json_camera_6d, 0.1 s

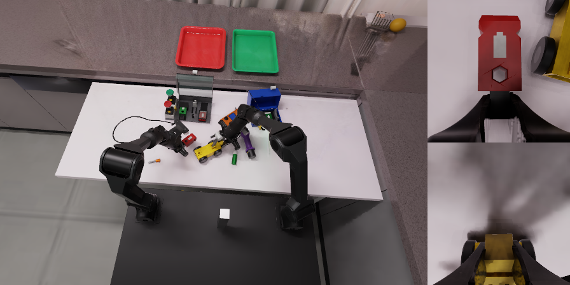R 39 6 1079, -44 59 68, 47 79 -39, 22. L -147 15 1037, 28 19 94, 69 65 -34, 16. Camera 995, 2 -46 -89
{"right": {"position": [0.039, 0.006, 1.079], "rotation": [0.766, -0.146, 0.626, 0.469, 0.794, -0.388], "gripper": 0.022}, "left": {"position": [-0.147, 0.015, 1.037], "rotation": [0.671, -0.740, -0.052, 0.686, 0.646, -0.336], "gripper": 0.016}}

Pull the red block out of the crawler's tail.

{"right": {"position": [0.039, 0.006, 1.079], "rotation": [0.767, -0.146, 0.625, 0.467, 0.794, -0.388], "gripper": 0.000}, "left": {"position": [-0.148, 0.019, 1.057], "rotation": [0.660, -0.748, -0.068, 0.698, 0.644, -0.314], "gripper": 0.000}}
